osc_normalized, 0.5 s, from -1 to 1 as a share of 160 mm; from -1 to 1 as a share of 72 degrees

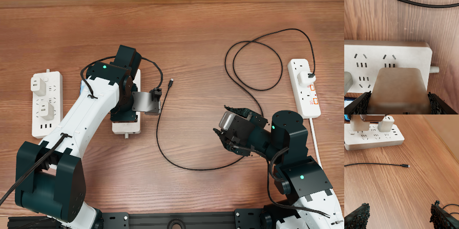R 249 -111 196, 61 61 -51, 79 -46 40, 55. L 311 143 105, 3 -2 -100, -100 0 -3, 48. Camera 47 29 905, 30 -1 -95, -3 -100 0

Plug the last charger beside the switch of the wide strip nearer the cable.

[0.000, 0.000, 0.000, 0.000, 0.000, 0.000, -0.24, 0.020, 0.015, -0.102, 0.009, 0.034, 0.008, 0.91]
